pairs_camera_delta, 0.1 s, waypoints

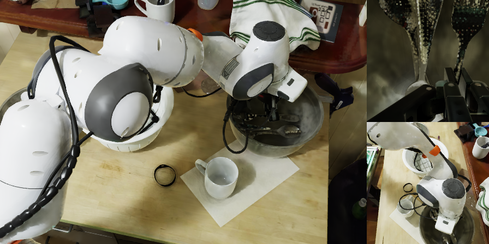R 243 -17 1160, 18 52 84, -8 -84 54, 10. Camera 1025, 0 -55 -84

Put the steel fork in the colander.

position x=-4 y=-35 z=-68 rotation rx=-0.9 ry=-0.3 rz=+0.5 grip=-10
